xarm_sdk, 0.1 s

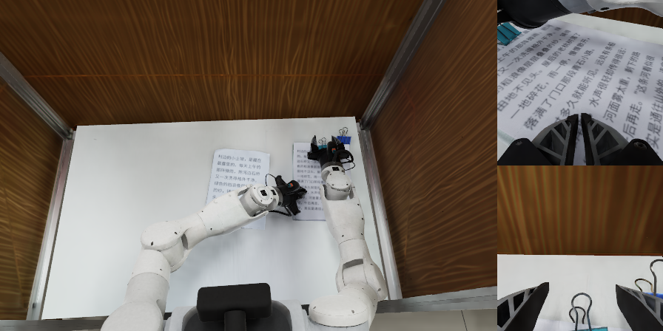R 634 -334 38, 93 -2 -36, -2 -100 1, 61. L 444 -237 10, 29 -74 -61, -93 -37 1, 3. Camera 34 -26 1227, 40 -2 -92, -5 -100 -1
right.set_servo_cartesian([634.1, -333.9, 38.4, 178.6, -68.9, 0.1])
right.set_gripper_position(648)
left.set_servo_cartesian([443.8, -236.6, 10.4, 179.4, -52.5, -67.9])
left.set_gripper_position(31)

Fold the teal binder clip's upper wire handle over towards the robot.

right.set_servo_cartesian([630.0, -334.3, 45.7, 179.3, -63.8, -0.5])
right.set_gripper_position(655)
left.set_servo_cartesian([443.3, -233.8, 6.6, 179.3, -52.0, -67.8])
left.set_gripper_position(23)
